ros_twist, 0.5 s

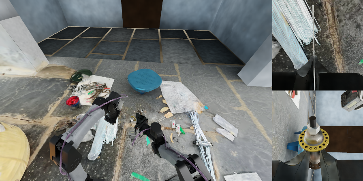R 363 -43 219, 64 76 -5, 5 2 100, 17. L 318 113 193, 25 -8 -96, -36 -93 -2, 1. Camera -44 -53 876, 70 2 -71, 3 -100 0

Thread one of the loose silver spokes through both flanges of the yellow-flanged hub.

right_twist: {linear: {x: 0.000, y: 0.000, z: 0.000}, angular: {x: 0.00, y: 0.00, z: 0.00}}
right_gripper: {position: 0.000}
left_twist: {linear: {x: -0.120, y: -0.060, z: 0.038}, angular: {x: 0.00, y: 0.00, z: -0.38}}
left_gripper: {position: 0.000}
